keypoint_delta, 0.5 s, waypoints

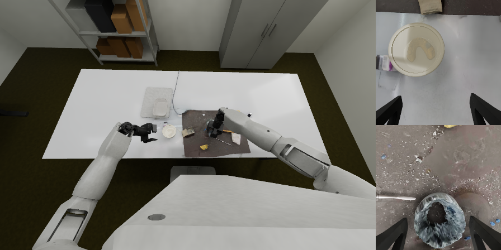R 192 870 260, -12 94 -31, -93 0 36, 67. L -218 771 218, 55 83 8, 12 2 -99, 72. Base. Head 0 69. Camera 894, 0 94 35, 100 0 0

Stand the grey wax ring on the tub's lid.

R497502499489500504511500494 L429508465549464512526464532 B500500500
